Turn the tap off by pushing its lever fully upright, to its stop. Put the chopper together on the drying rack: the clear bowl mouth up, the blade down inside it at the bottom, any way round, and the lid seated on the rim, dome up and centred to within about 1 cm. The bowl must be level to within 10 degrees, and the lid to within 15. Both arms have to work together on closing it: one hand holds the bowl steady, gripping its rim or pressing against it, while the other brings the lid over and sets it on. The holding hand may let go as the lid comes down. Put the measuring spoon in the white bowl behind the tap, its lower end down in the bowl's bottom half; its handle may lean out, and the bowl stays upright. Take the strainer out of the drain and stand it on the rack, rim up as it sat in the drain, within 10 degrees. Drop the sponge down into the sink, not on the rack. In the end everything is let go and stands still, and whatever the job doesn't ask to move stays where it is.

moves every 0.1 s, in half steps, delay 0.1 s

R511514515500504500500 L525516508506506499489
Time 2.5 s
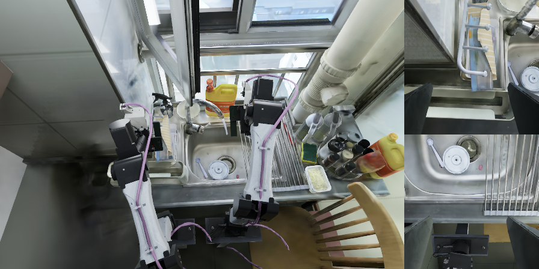C561 R541672348496589546600501507087 L452672342495556582600499507087

R520528527500506500500 L550530513511512498489
R528540537500508500500 L569542514513516499494
R532544538498510500500 L571538514515514497489
R533544536498510500500 L569540514515512497489
R531542536498510500500 L567542513515510497493
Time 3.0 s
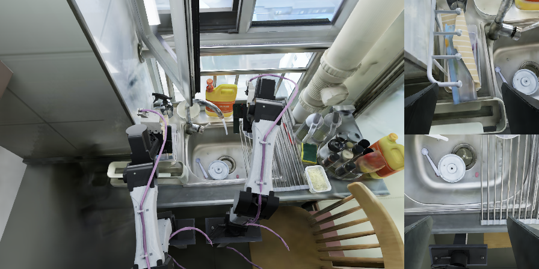C561 R545678355498588548600500502087 L464679346506549587600499493070

R531542536498510500500 L564544515513510497488
R532542538498510500500 L560544516513510497489
R533544536498510500500 L558544517513508497494
R535544537498512500500 L557546519513508497489
R533544536498512502500 L557546521513506497489
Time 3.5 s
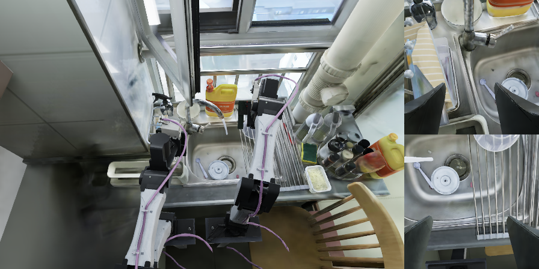C561 R551687364501588548600500496087 L479688351518539590598499481054

R533544536500512502500 L554548523511506498493
R533546536500512500500 L551556528508504500488
R533546534498510500500 L550562534506504499488
R533544534498510500500 L546562533506502499493
R535546535498512500500 L543564534504502499488
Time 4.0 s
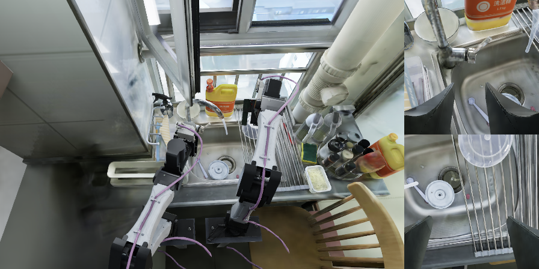C561 R557695372505587549599501490087 L492697357526527592596500472034

R535546537498512500500 L543564536504500499488
R533546534498512500500 L543564538504500499493
R533546536498512500500 L542568540504500499488
R535542537498512500500 L540568542504500499488
R533538536500512500500 L535566537502500500493
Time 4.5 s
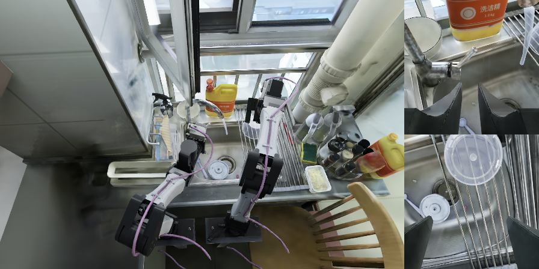C561 R564705380508587548599501483087 L503708367530519593595501469015

R528522529502508498500 L523552524
R526508529504508499500 L520538521500498500488
R524502528505506497500 L521522523505498497488
R524502532505506497500 L521522523
R522500530505506497500 L519516523504498499500
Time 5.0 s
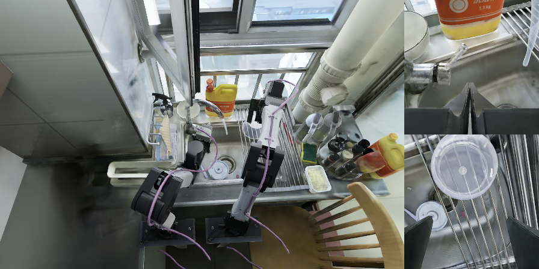C561 R567712384509588546598501478087 L508719372531519593595501468000

R520496527507506497500 L519502525507498497500
R521492525507506497500 L519494525507500495500
R519492523507504497500 L517492524507500495500
R517492522507504497500 L519492523507500495500
R517492522507504497500 L519494523507500497500
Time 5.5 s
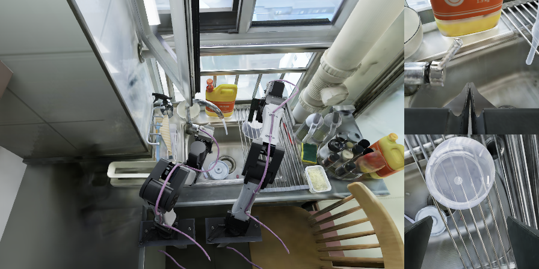C561 R569715387510588546597501476087 L510723374531518593595501468000

R517492522507504497500 L520492521507500497500
R516490520507504497500 L514488518507500497500
R514488518505502497500 L511484517507498497500
R513486515505502497500 L509482514507498497500
R511486515505502497500 L509482514507498497500
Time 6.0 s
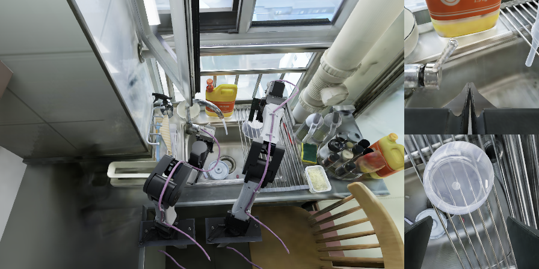C561 R570716388511588546597501475087 L511725375531517593595501468000

R511486513505502497500 L509482512507498497500
R511486513505502497500 L509484512505500497500
R508488510 L508488510
R505494505 L505494507
L502498502
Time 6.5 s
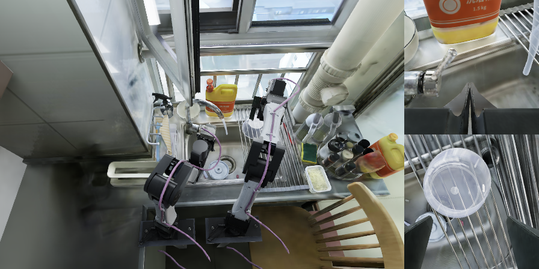C561 R571714389512587548597500475087 L512723377531515594595501468000

hold
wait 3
R496506507496500501500 L505496522
R493516515489500504500 L513494544
R488524516485500505500 L510496554
R486530517483500504500 L501504549
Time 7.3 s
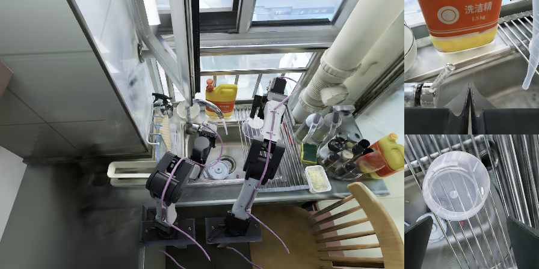C561 R572715391512589545596500474087 L515721382531513594595501468000

R480526518483498504500 L486506536
R477522521485498505500 L471508526
R477522521487498503500 L465508517
R477522519487498503500 L466510513
R478522514487498503500 L460510513
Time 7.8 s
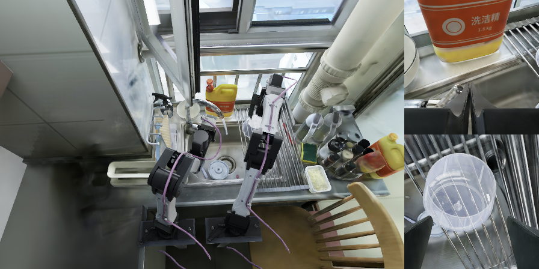C561 R571720395509594534596500473087 L513721387533513594594500467000

R481520512491498502500 L453510516
R484516507 L449510517497494503500
R485512501 L451510516497494503500
R486512499 L456510515497496503500
R486514499 L458510513
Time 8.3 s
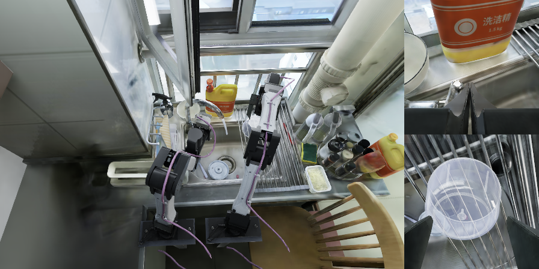C561 R570723397508595530596500472087 L508721389533513593594499467000

R484518496 L467510509
R483524492496496501500 L473510508
R482524488493496503500 L473510508499494504500
R482516488493496503500 L472510508499494504500
R482512488493496503500 L485510501499494506500
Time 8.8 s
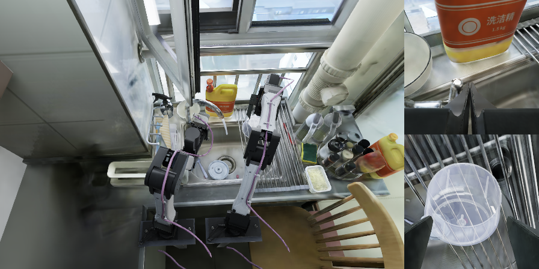C561 R570725398509594532596500472087 L507721390535513593594499465000

R482512488494496501500 L499506494499494504500
R482510488494496501500 L509500479499494504500
R482512488493496503500 L511496470499492504500
R484510488494496501500 L507494469499494504500
R490506490 L503488462
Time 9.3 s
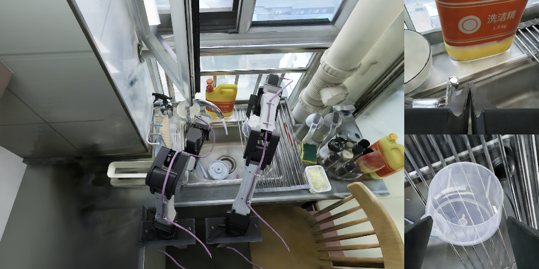C561 R569726398508595531596501473087 L508722389532514594595500468000

R496502491 L494480462
R502500492 L494480462
R502500492 L498482465
R501500494 L500488465
R503500497 L500490465
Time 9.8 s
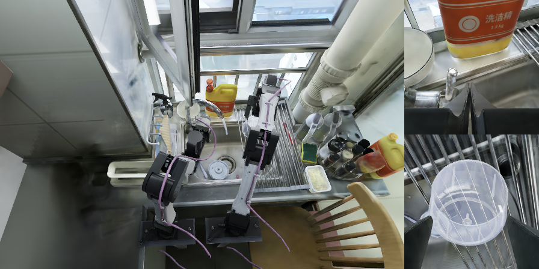C561 R568726397507595530596501474087 L507719385530514594595500470000

L500490465
L499490467
L500492471
L501496478
L502500480
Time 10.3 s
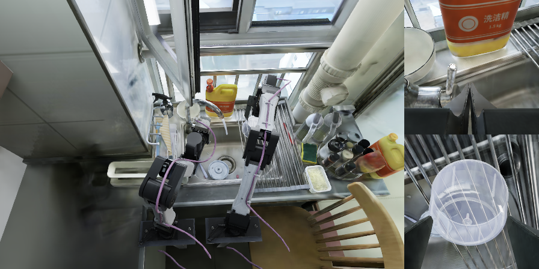C561 R568726397507595530596501474087 L507717383530513594595500470000

L502502480
L502502480
L502502480
L504500484
L502498490
L499500496
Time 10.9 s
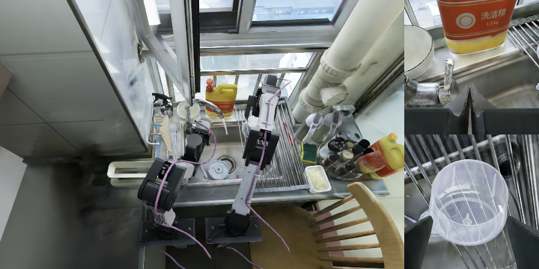C561 R568726397507595530597501474087 L507717380531514594595500469000

hold
hold
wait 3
R502498500500502500475
R502498500500502500475
R502502502500502500484
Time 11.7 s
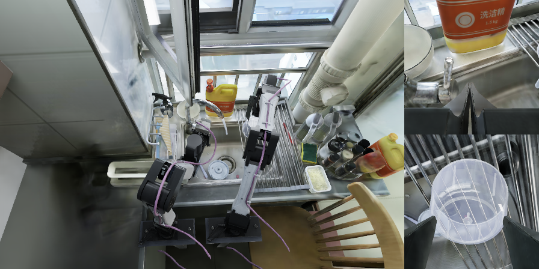C561 R568726396508595529597499474074 L507717380531514594595501469000

R498504508502500502492
R497504505501500504492
R497504505501500504492
R494504507
R494504507
R494504507
R496504507
R494502507
R494502507
R495504505
R497504505
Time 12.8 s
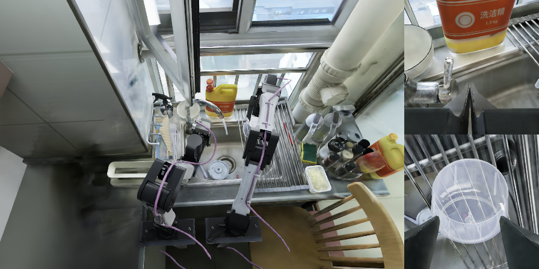C561 R568725396509595529597499474071 L507717380531514594595501469000

R497502505
R497502503
R497502503
R496502501
R496502501
R496502501
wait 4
R498484500 L507496489490506490514
R496464499 L511490480480512479506
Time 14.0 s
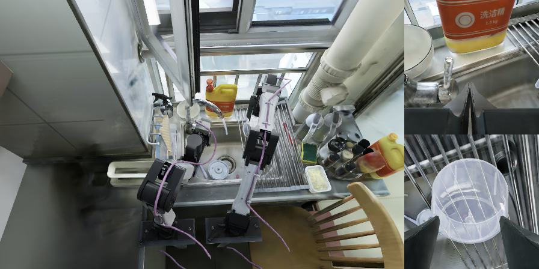C561 R568725396509595529597499474071 L507717380531516594595501469001

R493454486504506511490 L520478474476518468505
R494446480509512516490 L524470477476520460500
R490442463512518527490 L528468478475522457505
R482436443512522538490 L532466478473524455500
R477430437515524542490 L535456481476524453500
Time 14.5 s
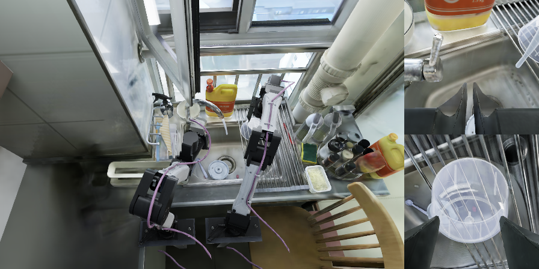C561 R567724392498596527595510470071 L508718373541529586591479463007

R474428441518524545490 L537448484478524454500
R470428444518524545490 L537448482478524454506
R470428444519522543490 L535448481475524455506
R469428446521522544490 L535450479475524455506
R467430445521522544490 L534448479475524455500
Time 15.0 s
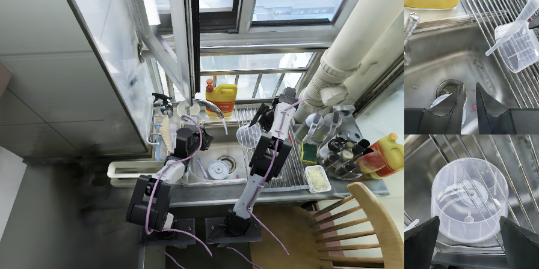C561 R564720379474591532581539456071 L512716367558533574578450461014

R468432443521522544490 L532448476473524457505
R468436443518522545490 L530450476473524457500
R467440445518522545490 L530448476473524457505
R469444446521522544490 L528450476473524457500
R467448445521522544490 L528454476471524456505
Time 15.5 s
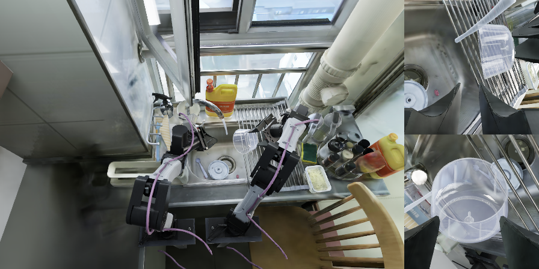C561 R560717367454578543557563447071 L516711361573530561559426466021

R468448443521520544490 L526458475469524458500
R469452446520520546490 L524464475466526460505
R471456446521520544490 L522472474464526461500
R471458446521520544490 L522474474464526461505
R471460446521520544490 L520474474462524461500
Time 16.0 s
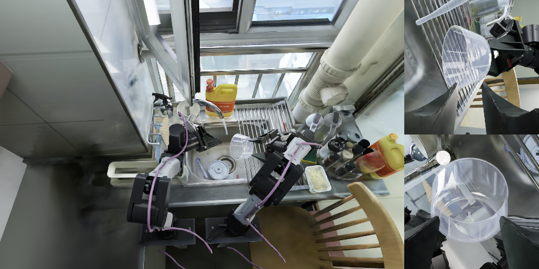C561 R556716354441558556525579444071 L519705356586520546535410474028

R478460468519514527490 L513488480467518472500
R482462471519512523490 L509498477465518476500
R482464469520510521490 L509502479466518476500
R483468465520512521490 L509506477464516477500
R487470477518508512490 L504516482467512484500
